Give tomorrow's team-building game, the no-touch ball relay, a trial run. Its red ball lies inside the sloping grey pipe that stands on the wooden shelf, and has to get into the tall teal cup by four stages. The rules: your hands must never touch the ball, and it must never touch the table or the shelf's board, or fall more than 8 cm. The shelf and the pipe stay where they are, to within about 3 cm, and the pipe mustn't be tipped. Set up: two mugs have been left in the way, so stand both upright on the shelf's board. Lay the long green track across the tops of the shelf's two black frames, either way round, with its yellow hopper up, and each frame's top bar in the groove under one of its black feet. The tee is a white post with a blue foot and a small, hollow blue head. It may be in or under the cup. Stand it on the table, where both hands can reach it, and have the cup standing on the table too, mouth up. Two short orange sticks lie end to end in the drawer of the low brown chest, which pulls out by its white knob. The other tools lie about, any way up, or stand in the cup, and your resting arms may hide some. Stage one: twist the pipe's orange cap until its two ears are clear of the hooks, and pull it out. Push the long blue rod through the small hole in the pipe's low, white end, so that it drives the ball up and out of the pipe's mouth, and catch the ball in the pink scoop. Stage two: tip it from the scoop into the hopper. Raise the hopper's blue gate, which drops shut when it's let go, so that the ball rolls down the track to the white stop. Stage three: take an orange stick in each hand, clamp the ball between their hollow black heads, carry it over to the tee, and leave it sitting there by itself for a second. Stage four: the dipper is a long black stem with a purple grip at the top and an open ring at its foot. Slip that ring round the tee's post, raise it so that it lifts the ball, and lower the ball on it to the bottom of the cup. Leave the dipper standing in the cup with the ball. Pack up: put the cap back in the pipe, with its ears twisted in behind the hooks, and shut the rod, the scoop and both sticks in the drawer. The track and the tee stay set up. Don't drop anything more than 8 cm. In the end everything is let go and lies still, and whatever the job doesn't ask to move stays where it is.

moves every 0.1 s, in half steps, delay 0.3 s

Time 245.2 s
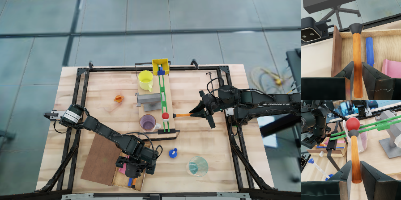C566 R545707322409539484494525597012 L476743258498583444403511521011

L517436534502466508490
L515436535501464506490
L514436536500464507490
L512436537498464508490
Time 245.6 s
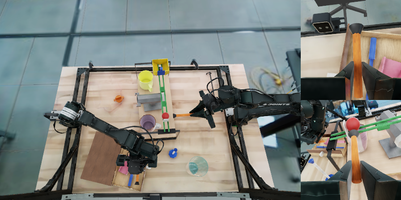C566 R545707322409539484494525597012 L479734263504584446400507503011

L506436538498464508490
L504438539498464508490
L499438539498464508490
L498438540497464506490
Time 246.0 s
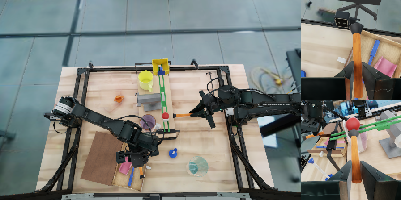C566 R545707322409539484494525597012 L482721270513585448402502478011

L495440540497466506490
L493440541497466506490
L491448537497468506490
L491454533496472505490
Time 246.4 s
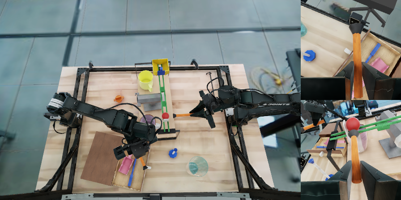C566 R545707322409539484494525597012 L482709277521585452411496455011

L494474517499484503490
L499490505
hold
hold
